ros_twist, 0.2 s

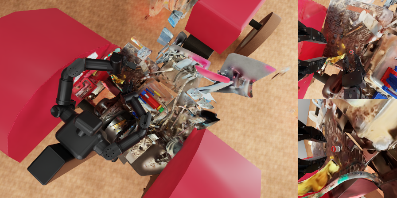R 496 128 83, 46 46 -76, -71 71 0, 42. L 513 199 262, -10 11 -99, -91 -41 5, 42. Camera 324 -289 1586, 12 10 -99, 66 -76 0

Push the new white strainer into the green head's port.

right_twist: {linear: {x: -0.003, y: 0.002, z: -0.001}, angular: {x: 0.00, y: 0.00, z: 0.00}}
right_gripper: {position: 0.042}
left_twist: {linear: {x: 0.000, y: 0.000, z: 0.000}, angular: {x: 0.00, y: 0.00, z: 0.00}}
left_gripper: {position: 0.043}
